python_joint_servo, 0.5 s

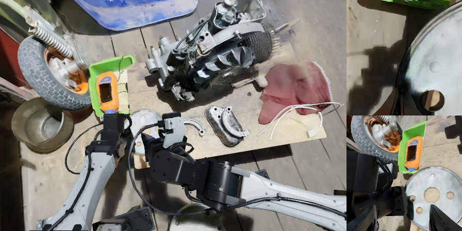R joints 58 69 56 -26 26 56, 246 33 227, 74 38 -56, 7 -87 -50, 52. L joints -17 91 47 -29 -8 -19, 307 162 24, 31 5 -95, 6 -100 -3, 5. Camera 144 1 750, 26 -7 -96, -28 -96 0
right.servo_j([1.017, 1.196, 0.975, -0.447, 0.448, 0.970])
right.gripper.move(0.052)
left.servo_j([-0.292, 1.590, 0.827, -0.514, -0.132, -0.331])
left.gripper.move(0.005)

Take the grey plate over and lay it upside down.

right.servo_j([1.018, 1.195, 0.975, -0.447, 0.448, 0.970])
left.servo_j([-0.293, 1.531, 0.894, -0.565, -0.130, -0.328])
left.gripper.move(0.000)
